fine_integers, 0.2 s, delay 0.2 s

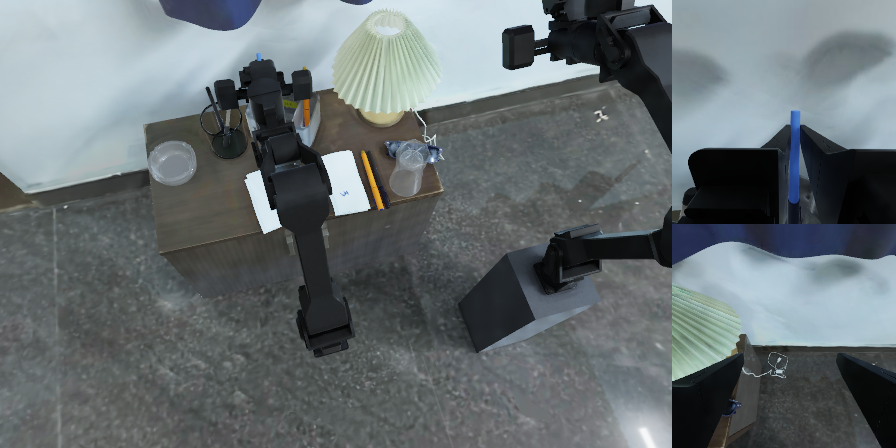R 353 -232 284, 77 -2 -64, 0 -100 2, 86. L 539 232 141, 99 -5 -9, -6 -100 -5, 7. Camera -165 266 900, 39 -11 -91, -26 -97 1
35315,-23186,28355,28230,86,13306,8557,53935,23193,14097,23084,-1144,21215,747

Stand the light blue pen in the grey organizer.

35310,-23192,28357,28216,97,13318,8557,53976,23161,13215,23078,-1066,21157,2110
